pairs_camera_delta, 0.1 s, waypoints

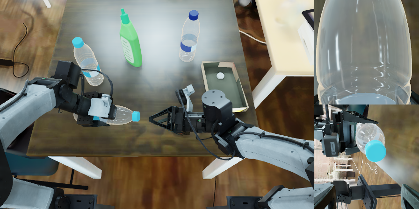R 2 50 660, -94 0 34, 33 25 91, 68. L -167 36 741, 55 30 78, -12 95 -29, 60. Camera 749, -1 -43 -90

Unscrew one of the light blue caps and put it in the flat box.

R: position x=-16 y=-9 z=+4 rotation rx=+0.6 ry=-0.1 rz=+1.4 grip=+1 | L: position x=-9 y=-2 z=-11 rotation rx=+3.7 ry=+2.9 rz=-1.6 grip=-10
